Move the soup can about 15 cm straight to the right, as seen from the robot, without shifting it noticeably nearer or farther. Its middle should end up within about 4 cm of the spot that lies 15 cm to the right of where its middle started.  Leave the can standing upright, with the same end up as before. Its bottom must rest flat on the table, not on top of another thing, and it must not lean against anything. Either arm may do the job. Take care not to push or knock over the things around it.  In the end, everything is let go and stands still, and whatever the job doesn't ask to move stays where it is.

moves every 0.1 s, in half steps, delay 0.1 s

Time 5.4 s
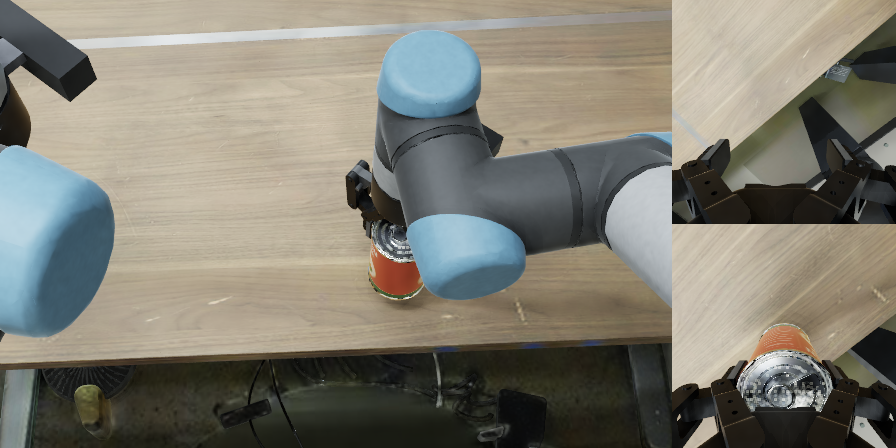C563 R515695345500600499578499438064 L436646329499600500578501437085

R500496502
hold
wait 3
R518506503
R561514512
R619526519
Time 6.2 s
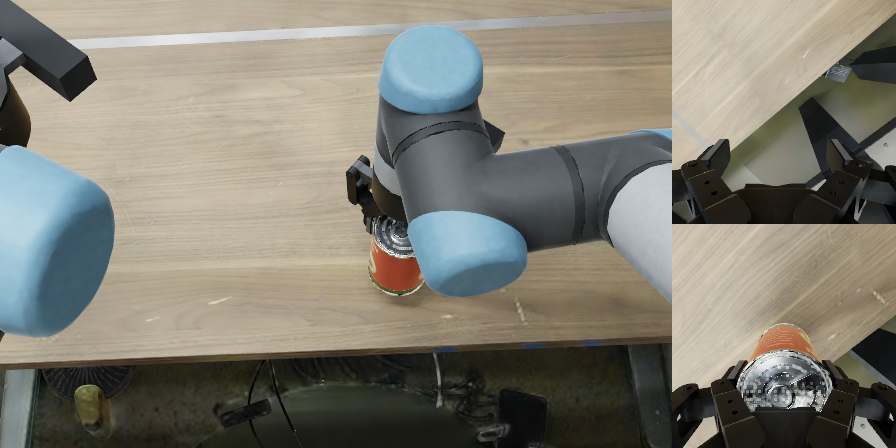C563 R516694346500600500578500438064 L436646329499600500578501437085

R675536520
R710544512
R712544500
R677538490
R623526487
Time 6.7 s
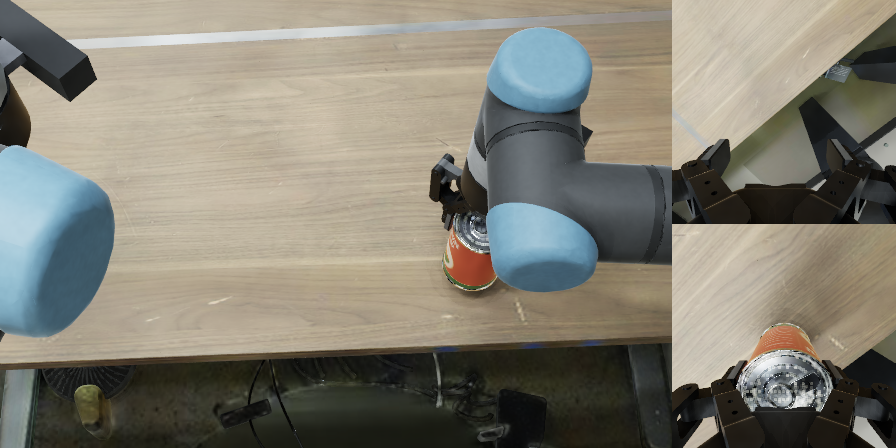C563 R543700349500600500578500438064 L436646329499600500578501437085

R573516488
R539510492
R518506495
R508504496
R502502498
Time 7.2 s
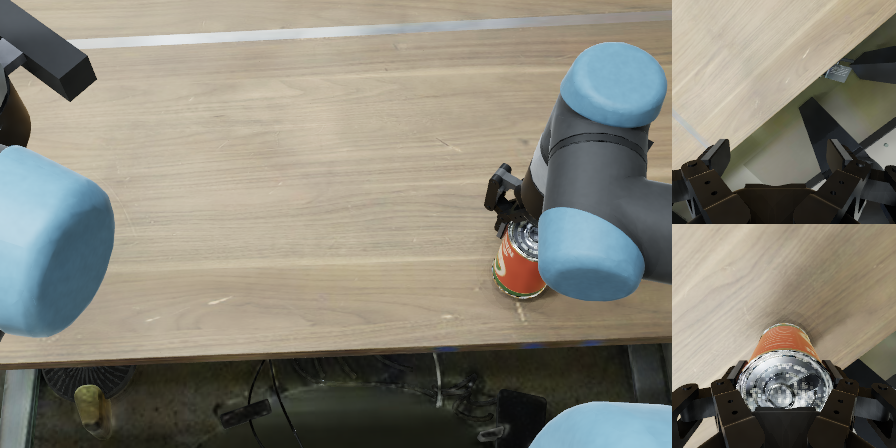C563 R553702347500600500578500438064 L436646329499600500578501437085

hold
hold
hold
hold
hold
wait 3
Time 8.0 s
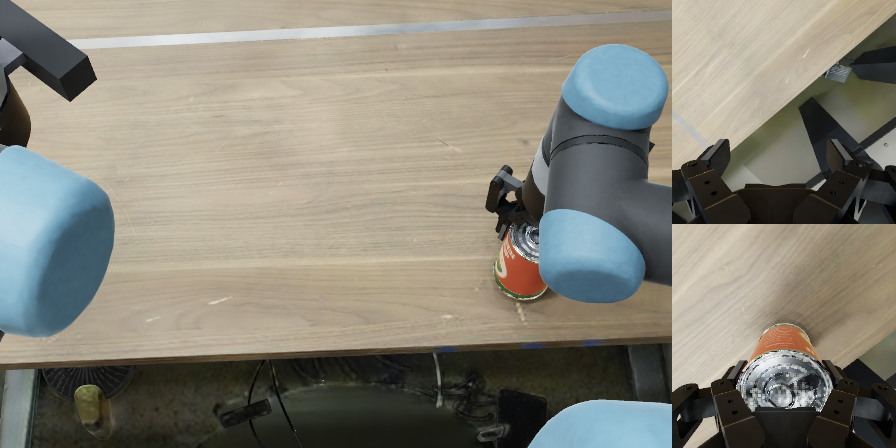C563 R552702347500600500578500438064 L436646329499600500578501437085

R500508500
R500514500
R502518500
R500520500
R500518498
R500514498
R500510498
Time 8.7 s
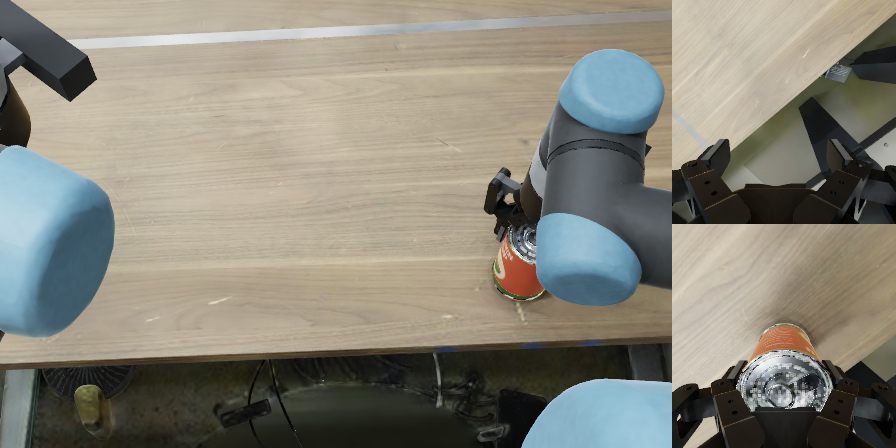C563 R552704347500600500578500438064 L436646329499600500578501437085

R500508498
R500506498500500500521
R500504498500500500521
R500502498500500500521
R500500498500500500521
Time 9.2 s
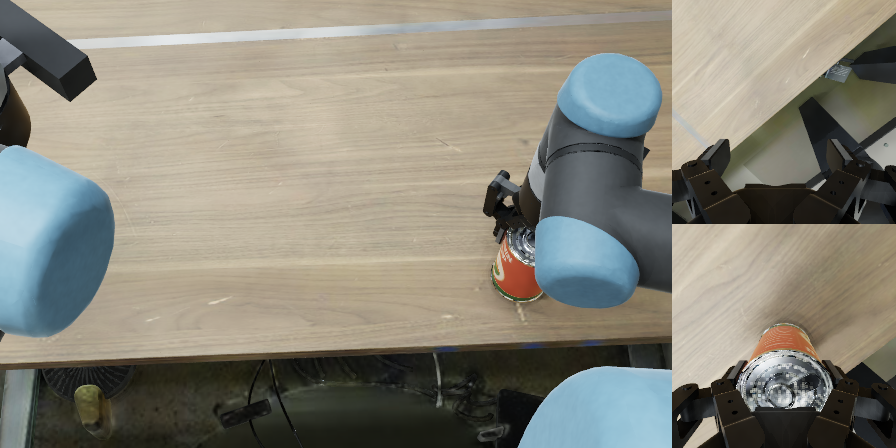C563 R552705347500600500578500438066 L436646329499600500578501437085

R502476500500500500518
R502452500
R502412500
R502378502
R502368502
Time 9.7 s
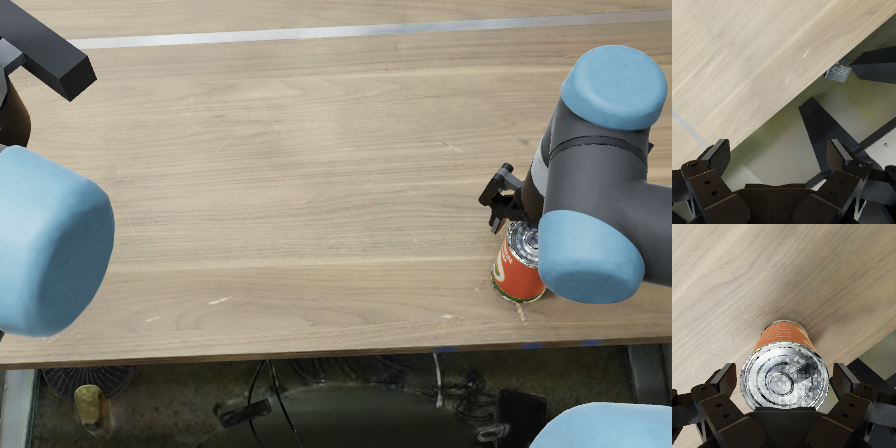C563 R552699347500600500578500438085 L436646329499600500578501437085

R502368502
R500392500
R500416500
R500440500
R502460502
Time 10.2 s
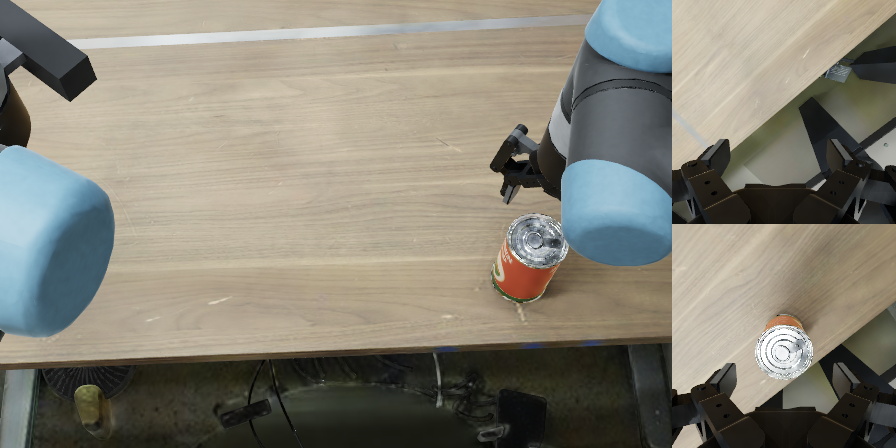C563 R552683347500600499578500438085 L436646329499600500578501437085

R502474502
R502482502
R502488502
R502490502
R502494502
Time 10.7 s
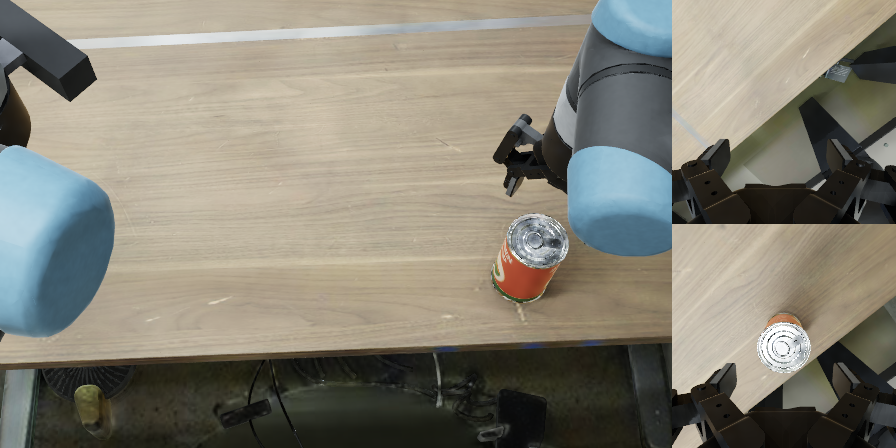C563 R552680347500600500578500438085 L436646329499600500578501437085

R500496502
hold
hold
hold
hold
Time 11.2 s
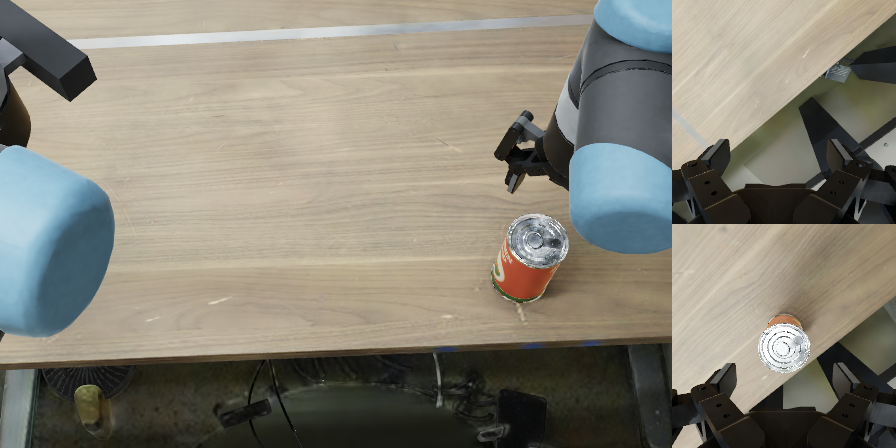C563 R553679347500600500578500438085 L436646329499600500578501437085

hold
hold
hold
hold
hold
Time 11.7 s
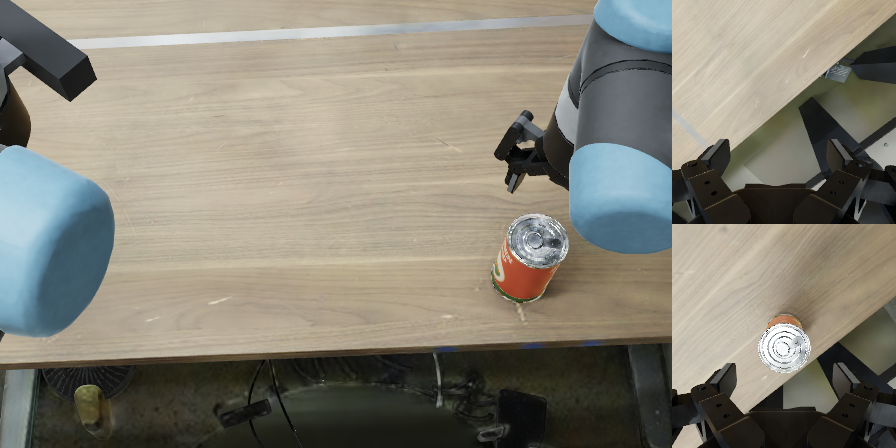C563 R553679347500600500578500438085 L436647329499600500578501437085

hold
hold
hold
hold
hold
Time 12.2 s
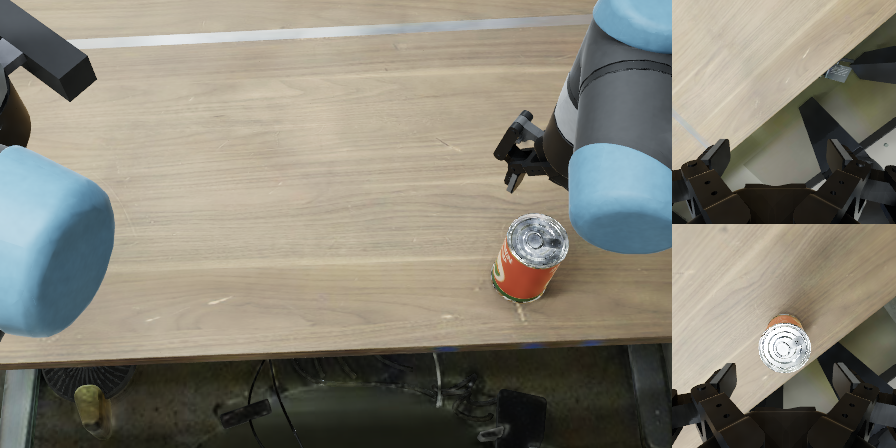C563 R552679347500600500578500438085 L436647329499600500578501437085

done
